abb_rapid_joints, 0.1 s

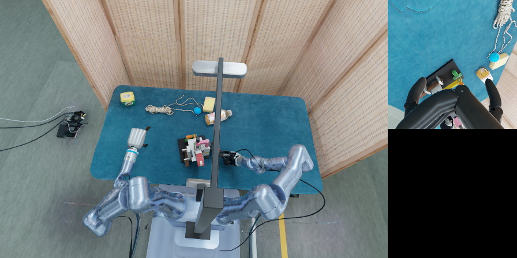R joints 49 -80 11 -99 -2 24 30, 345 -93 75, 45 89 8, 52 -18 -84, 88, tips -41 83 131, -51 153 137, -53 87 95, -55 85 65, -70 83 53. L joints 21 -100 -55 -95 -50 -36 190, 369 316 178, 37 -51 -77, 86 -11 49, 87, tips 29 82 135, 43 154 140, 38 76 82, 48 74 63, 62 70 51. Camera -155 32 1297, 47 2 -88, 8 -100 2
T_ROB_R: MoveAbsJ [48.7,-79.6,10.6,-99.0,-2.3,23.6,30.3], vmax, fine, tool0;
T_ROB_R: g_MoveTo 87.9;
T_ROB_R: Set_thumb [-41.2,82.6,130.9];
T_ROB_R: Set_index [-51.0,153.2,136.6];
T_ROB_R: Set_middle [-52.5,86.9,95.1];
T_ROB_R: Set_ring [-55.1,84.7,64.8];
T_ROB_R: Set_little [-70.4,82.8,53.1];
T_ROB_L: MoveAbsJ [20.9,-99.5,-55.3,-95.0,-49.6,-36.1,189.7], vmax, fine, tool0;
T_ROB_L: g_MoveTo 86.8;
T_ROB_L: Set_thumb [29.2,82.0,135.2];
T_ROB_L: Set_index [43.2,153.7,140.1];
T_ROB_L: Set_middle [38.2,76.0,82.4];
T_ROB_L: Set_ring [48.3,74.5,63.3];
T_ROB_L: Set_little [62.4,70.0,51.2];

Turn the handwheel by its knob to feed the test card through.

T_ROB_R: MoveAbsJ [49.1,-80.1,10.8,-97.7,-2.1,22.7,30.3], vmax, fine, tool0;
T_ROB_R: g_MoveTo 93.7;
T_ROB_R: Set_thumb [-40.9,83.4,130.3];
T_ROB_R: Set_index [-51.1,153.0,136.7];
T_ROB_L: g_MoveTo 91.5;
T_ROB_L: Set_thumb [29.0,82.9,134.6];
T_ROB_L: Set_index [43.3,153.5,140.1];
T_ROB_L: Set_little [62.3,70.0,51.1];
